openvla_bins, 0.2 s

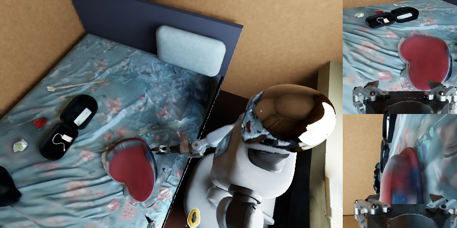R -121 243 1238, -96 16 24, 28 38 88, 103. L -167 502 896, -47 -21 85, 79 -54 30, 103. Camera 1266, 0 -49 -87

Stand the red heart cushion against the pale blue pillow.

114 136 124 128 128 128 254 128 128 128 128 128 128 255
